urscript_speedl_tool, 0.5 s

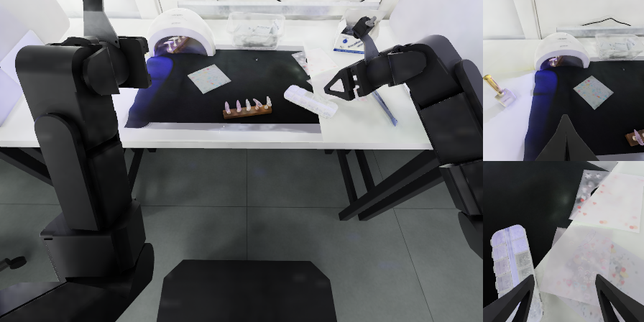R 235 355 421, -45 75 49, 80 9 60, 66. L -182 237 352, 6 46 89, 100 -1 -6, 0. Base. Camera 390, 0 86 50, 100 -1 0

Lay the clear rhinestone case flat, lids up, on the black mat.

speedl(in_tool([-0.018, -0.057, -0.015, 0.17, 0.01, -0.32]), a=5) # right
rq_move(82) # right
speedl(in_tool([0.000, 0.000, 0.000, 0.00, 0.00, 0.00]), a=5) # left
rq_move(255) # left
set_base([0.000, 0.000, 0.000])
